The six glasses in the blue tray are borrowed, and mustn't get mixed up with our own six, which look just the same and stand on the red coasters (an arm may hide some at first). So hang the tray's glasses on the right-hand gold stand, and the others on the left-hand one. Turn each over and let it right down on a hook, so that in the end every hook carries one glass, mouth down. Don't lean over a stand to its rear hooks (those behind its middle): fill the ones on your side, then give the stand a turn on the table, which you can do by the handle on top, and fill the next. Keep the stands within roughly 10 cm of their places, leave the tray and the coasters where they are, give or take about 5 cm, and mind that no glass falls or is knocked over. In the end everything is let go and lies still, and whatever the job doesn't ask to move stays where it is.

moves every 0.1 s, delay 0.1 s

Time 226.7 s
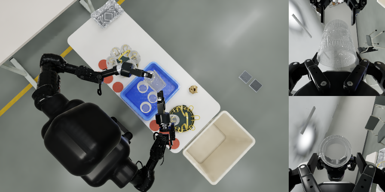C583 R521738287489474596483405473078e499752172 L514734303596491472484405474080e385725317

R499498507
R499498507
R499498506e497506506
R500498505e497506506
R501497504
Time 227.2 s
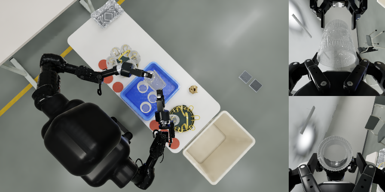C583 R520737291489474596483405473078e499754175 L514734303596491472484405474080e385725317

R500498504
R500499504
R500499503
R500500503
R500500503
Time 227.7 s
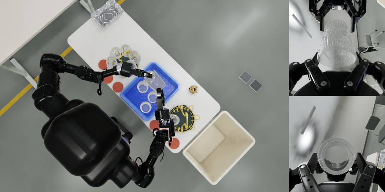C583 R520736292489474596483406472078e499755176 L514734303596491472484405474080e385725317

R500500503
R500500503
R500500503
R500500503
R501500503
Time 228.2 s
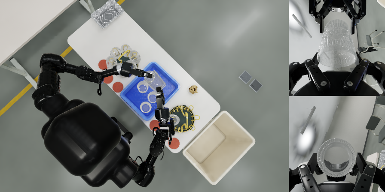C583 R520736294488474596483406472078e499755177 L514734303596491472484405474080e385725317

R501500503
R500500502
R500500502
R500500503
R500500503
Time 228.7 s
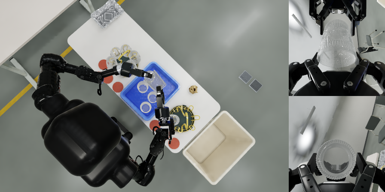C583 R520736295489474596482406472078e500756178 L514734303596491472484405474080e385725317

hold
hold
hold
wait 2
R500500500500500500477
R500500500500500500477
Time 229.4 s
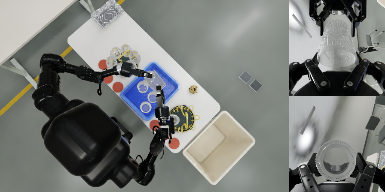C583 R520735295489474596483406472069e500756179 L514734304596492473484405474080e385725317

R500500500499500500485
R500500500499500500487
R500501499500500500487
R500501499500500500487
hold
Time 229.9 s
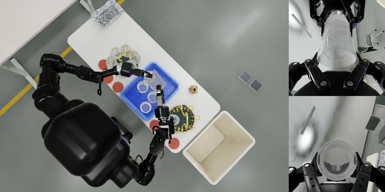C583 R520735295489474596483405472069e500756179 L514734304596492473484405474080e385725317

hold
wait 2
L500500499500500500514
L500500500500500500508
L500500500500500500507
hold
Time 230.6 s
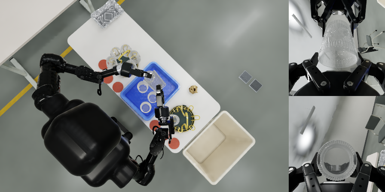C583 R519736295488474596483405473069e500756179 L514733303596491472484405474086e385725317

hold
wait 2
L495501506
L491500511
L487499515
L487500515
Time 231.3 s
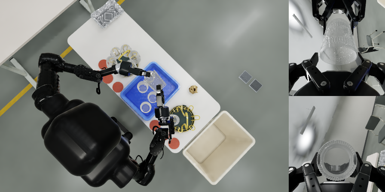C583 R520736295489474596483405473069e500756179 L512733305596491472484405475087e383724318

L489500513e488498496
L493501509e491502494
L493506506
L494504507
L494502508
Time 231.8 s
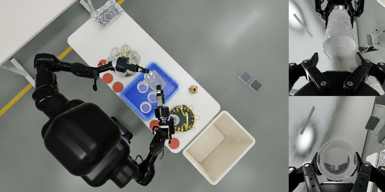C583 R520736295489475596483405473069e500756179 L508732309596491472483405474087e379722317

L494502508
L494502508e493502494
L494501507e492504493
L495505504
L498504502
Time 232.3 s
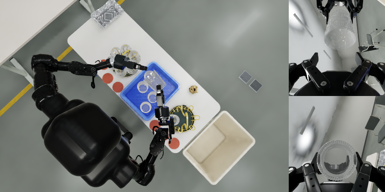C583 R520736295489475596483405473069e500756179 L505732313596491472483405474087e376722315

L499502501
L499502501
L499502502
L499502502
hold
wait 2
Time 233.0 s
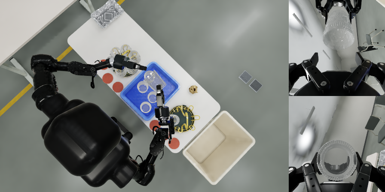C583 R520736295489475596483405473069e500755178 L505732313596491472484405474087e376722315

R503505497498501498490e500498496
R512520487491505493490e499493485
R525540472482509485490e497484471
R535556456474510479490e496474461
R539563441468510474490e496464456
R541564428463508471490e496454456
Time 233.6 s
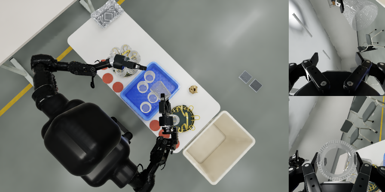C583 R530754281497506600457410504069e499747167 L504732313596491472484405474087e376722315

R541558420459504469490e498447461
R539547417458500469490e501443469
R535532422460496471490e503443479
R530520433464493474490e506447488
R525510449470492478490e508455495
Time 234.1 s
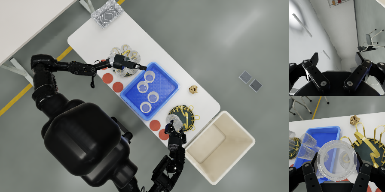C583 R550779242520566573419469550069e499722150 L504732313596491472484405474087e376722315

R519504465477493484490e507467500
R511500480487495491490e505481501
R505499492495498496490e502492501
R502500498
R503499500
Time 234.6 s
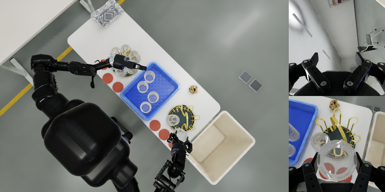C583 R556781229528579554412499547069e501709149 L504732313596491472484405474087e376722315

R503499500
R502499500
R502499500
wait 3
L502506497501500501500e501502499
L505521489504502506500e503504499
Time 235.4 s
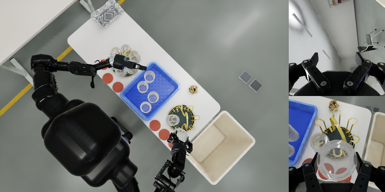C583 R556781229529579554412500547069e501709150 L505733313596492472484405474087e376722315

L508542479507504512500e506507498
L508560472511506517500e509509498
L505575469515507521500e511511497
L500585470518508523500e514513496
L495590473522509524500e516514496
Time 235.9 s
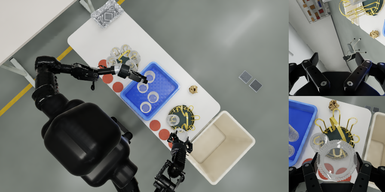C583 R556781229529579554412500547069e501709150 L506763301590527465509411454087e379726314

L490588481526508524500e517514495
L486581491528508522500e517514495
L484571501529507520500e518513494
L486557511530506517500e518512494
L490541515530506513500e517511494
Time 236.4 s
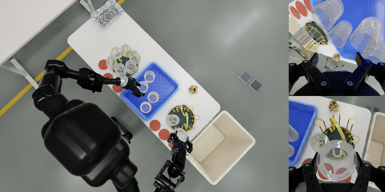C583 R556781229529579554412500547069e501709150 L498807297563576482530455416087e387732312

L495528518527506509500e515509494
L499516517522505506500e513507495
L501508514517503504500e510505497
L503502507510502501500e507503498
L503499501504501500500e503502499
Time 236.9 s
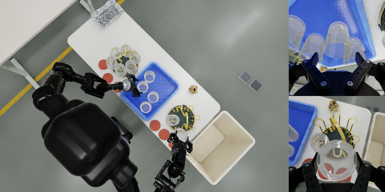C583 R556781229529579554412500547069e501709150 L494819306551585512526498403087e393735310

L502499500
L502499498
L502499498
L502499499
L502499499
hold
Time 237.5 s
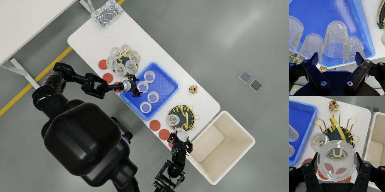C583 R556781229529579554412500547069e501709150 L495819307551585513526500403087e394736309

hold
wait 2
R500504500
R500507500
R499511499
R500511499
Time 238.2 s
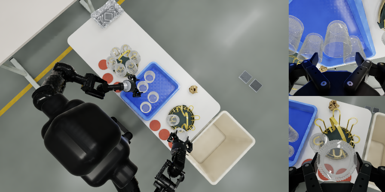C583 R557782229529579554412500547069e502709150 L495819306551585513526500403087e394736309

R501512502
R502513505
R501508504
R501508505
R502512506
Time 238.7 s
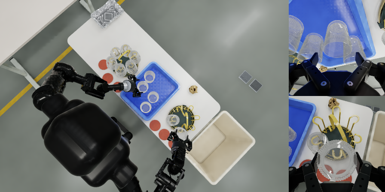C583 R558787230529579554412500547069e504712151 L495819306551585513526500403087e394736309

R500510504
R501509504
R502512505
R500510504
R499510502
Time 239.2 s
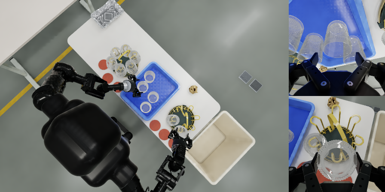C583 R559792233529579554412501547068e505717153 L495819306551585513526500403087e394736309

R499514500
R498511500
R497510501
R498513501
R497512501
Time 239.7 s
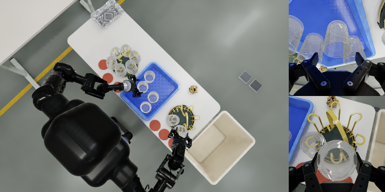C583 R559796233530579554412501547068e505721154 L495819306551585513526500403087e394736309

R498510501
R498511501
R497512501
R497511501
R497510501
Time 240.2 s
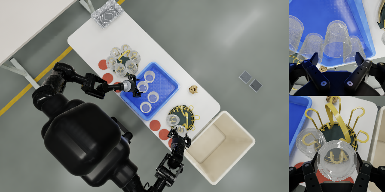C583 R559801233530579554412501547068e505725155 L495819306551585513526500403087e394736309

R497510501
R498508501
R498508501
R497508501
R497507501
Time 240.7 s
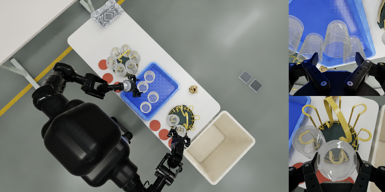C583 R559805233530579554412501547068e505728156 L495819306551585513526500403087e394736309

R497506500
R497506500
R497507501
R497505501
R497504501
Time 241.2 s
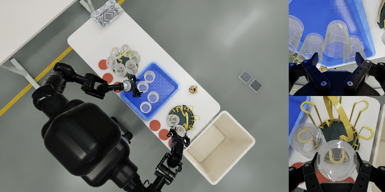C583 R559807233530579554412501547068e505729157 L495819306551585513526500403087e394736309

R497505500
R497505500
R498504501
R498504501
R497505501
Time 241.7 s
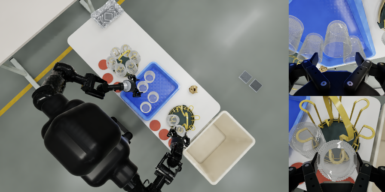C583 R560809233530579554412501547068e505730157 L495819306551585513526500403087e394736309

R497505501
R497504501
R497504500
R497505500
R497505500
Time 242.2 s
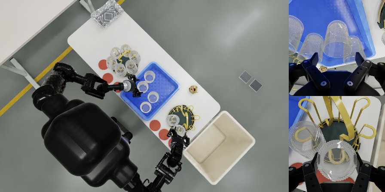C583 R559810233530579554412501547068e505731158 L495819306551585513526500403087e394736309

R497504501
R497503501
R497503501
R497502501
R497502501
R498502500
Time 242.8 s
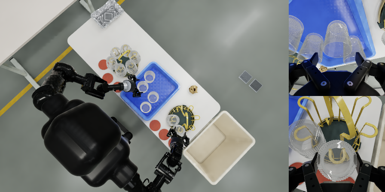C583 R559811233530579554412501547068e504731158 L495819306551585513526500403087e394736309

R498501500
hold
hold
R500501500500500500514
R500500500500500500510
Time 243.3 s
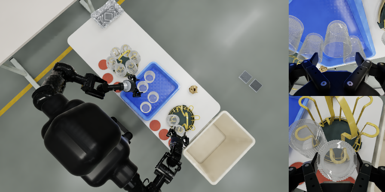C583 R559811234529579554412500547069e504731158 L495819306551585513526500403087e394736309

R500500500500500500506
hold
hold
hold
R497493494
R495486489
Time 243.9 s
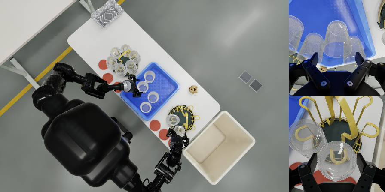C583 R558811233529579554412500547078e504731157 L495819306551585513526500403087e394736309

R495481486
R493480485
R496488490
R499497496
hold
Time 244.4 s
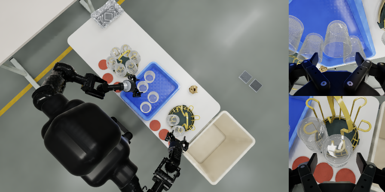C583 R556803228529579554412500547078e503722153 L495819306551585514526500403087e394736309

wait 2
R501494507499496499500e505496502
R501480521497488495500e516487507
R500465534495480491500e524475512
R500455535492476488500e526465515
R502454526491477486500e521461514
